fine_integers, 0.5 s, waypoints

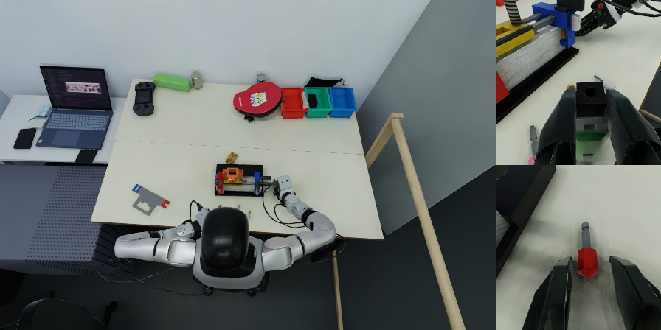R 348 -183 13, 74 26 -61, 33 -94 0, 28. L 185 44 89, 55 -80 -25, -83 -56 0, 20. Camera -155 -40 1126, 48 0 -88, 3 -100 2
34759,-18264,1342,-26571,-4513,-12965,2849,18458,4426,8939,18740,-9880,14446,1999

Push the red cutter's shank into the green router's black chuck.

34746,-18106,1319,-26497,-4668,-13084,0,18463,4449,8940,18741,-9868,14449,0
